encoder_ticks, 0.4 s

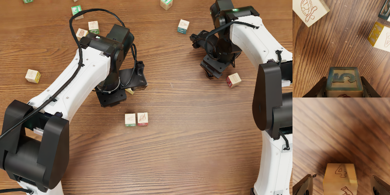R joints 7 130 100 -62 0 -38, 421 -195 23, -2 0 -100, 72 -69 -1, 64. L joints -23 110 83 -66 -1 47, 314 117 79, -5 3 -100, -95 -32 4, 29. Camera 28 30 890, 33 -1 -94, -3 -100 0
2131,3523,3182,1343,2047,1615,64,1784,3304,2992,1294,2039,2586,29

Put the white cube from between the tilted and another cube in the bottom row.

2131,3523,3182,1343,2047,1615,64,1669,3280,2992,1289,2037,2540,18
